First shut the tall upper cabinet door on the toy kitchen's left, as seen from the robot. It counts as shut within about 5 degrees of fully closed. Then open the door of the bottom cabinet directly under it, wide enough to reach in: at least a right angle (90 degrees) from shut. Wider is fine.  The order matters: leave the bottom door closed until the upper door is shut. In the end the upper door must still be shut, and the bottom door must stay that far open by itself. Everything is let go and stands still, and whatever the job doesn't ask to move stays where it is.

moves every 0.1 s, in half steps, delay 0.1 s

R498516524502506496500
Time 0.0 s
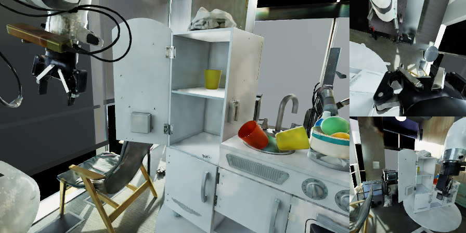C515 R418532389474596503406474524089e418470269

R495530551503512492500
R493546575507518487474
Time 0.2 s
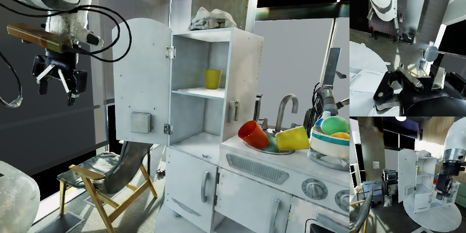C515 R418533391475597505407475525089e417470270

R495554587506524483474
R497556591506526481476
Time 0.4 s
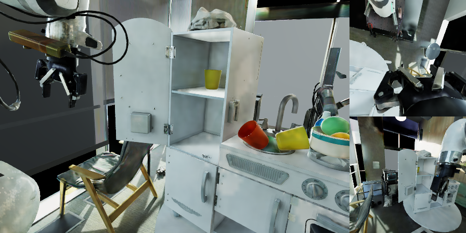C515 R416536397479597508407477529076e417469273

R505542570504522483487
R509540571506524481471
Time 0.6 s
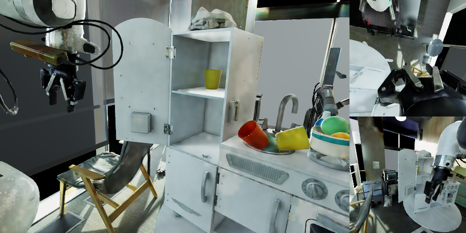C515 R415540403482598510408480533063e416467277

R511540575508528479474
R512542583510530477474
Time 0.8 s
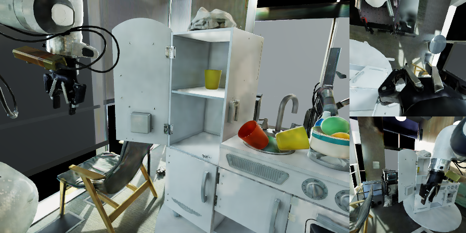C515 R415543408487598513409483538056e416466280

R511546589510532475460
R511546593510532475468
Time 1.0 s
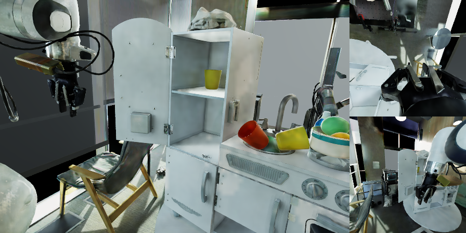C515 R415547414494598517412487545035e414465284

R509542590510532477479
R507538596510532477476
